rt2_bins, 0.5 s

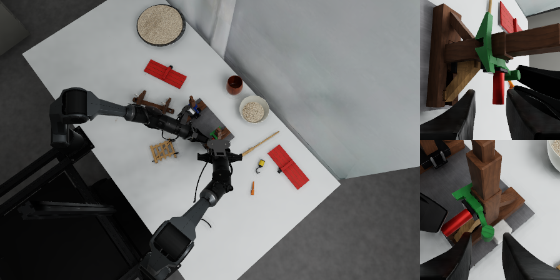R 439 -113 106, 41 55 -73, 77 -64 -5, 27. L 417 -49 98, 49 -74 -46, 3 -51 86, 26. Camera 259 -277 1132, 16 20 -97, 77 -64 0

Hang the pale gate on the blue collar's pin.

0 97 108 161 140 130 121 185 110 159 131 168 121 145 176
